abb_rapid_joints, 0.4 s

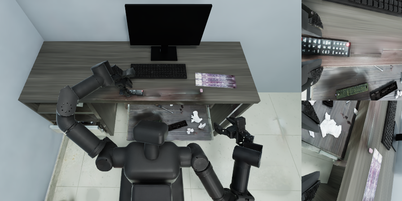R joints 47 -29 -87 -146 -49 63 54, 270 -453 124, 78 27 -57, 35 -93 4, 82. L joints 38 138 48 -100 70 32 -58, 477 144 157, 2 -42 -91, -100 -2 -1, 51. Camera -148 3 1159, 48 0 -88, 0 -100 0
T_ROB_R: MoveAbsJ [46.8,-29.0,-87.0,-146.5,-48.6,62.6,53.5], vmax, fine, tool0;
T_ROB_R: g_MoveTo 82.4;
T_ROB_L: MoveAbsJ [37.8,138.0,47.9,-99.8,69.7,32.4,-58.2], vmax, fine, tool0;
T_ROB_L: g_MoveTo 50.7;

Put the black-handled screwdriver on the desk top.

T_ROB_L: MoveAbsJ [32.0,135.6,55.6,-117.1,101.0,48.9,-20.8], vmax, fine, tool0;
T_ROB_L: g_MoveTo 0.0;
